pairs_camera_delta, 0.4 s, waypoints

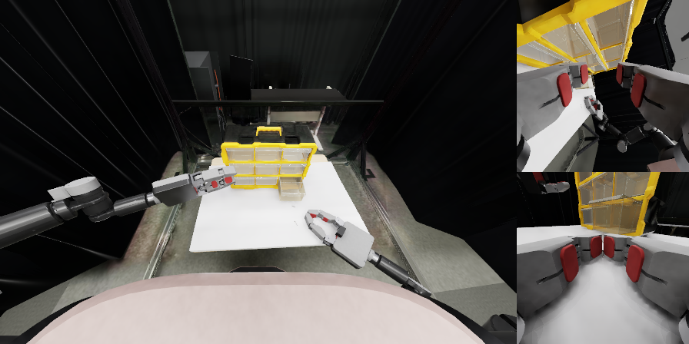R 232 201 697, -74 -45 50, 67 -55 49, 10. L -104 12 590, 89 -27 36, 21 -45 -87, 61. Base. Camera 675, 0 -66 -75

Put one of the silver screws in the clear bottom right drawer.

R: position x=-1 y=+1 z=+1 rotation rx=+0.0 ry=+0.0 rz=+0.3 grip=+11 | L: position x=+0 y=+0 z=+0 grip=-1 | base forward=+0 left=+0 turn_left=+0.0
